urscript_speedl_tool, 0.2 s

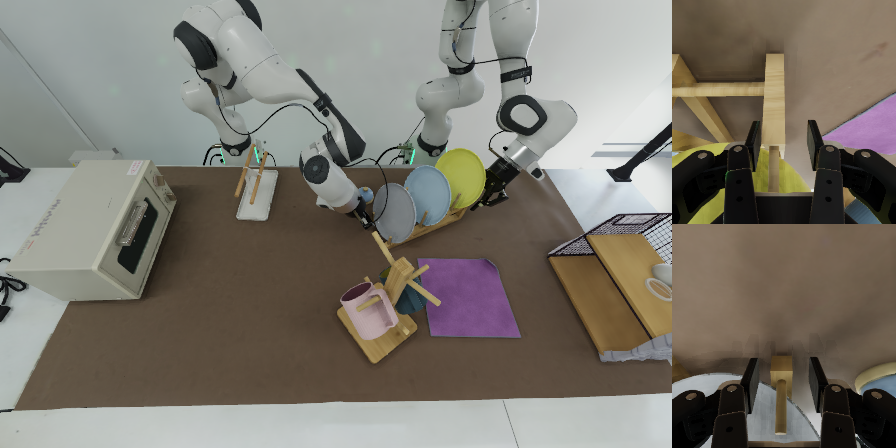R 124 767 573, 45 87 21, -43 1 90, 43. L 449 704 601, -52 82 -26, 43 -1 -90, 41. Camera 792, 2 81 59, 100 -3 0

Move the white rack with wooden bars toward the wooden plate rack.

speedl(in_tool([0.001, 0.000, 0.001, 0.00, 0.00, 0.00]), a=5) # right
rq_move(134) # right
speedl(in_tool([0.003, -0.002, -0.002, 0.00, 0.00, 0.00]), a=5) # left
rq_move(134) # left
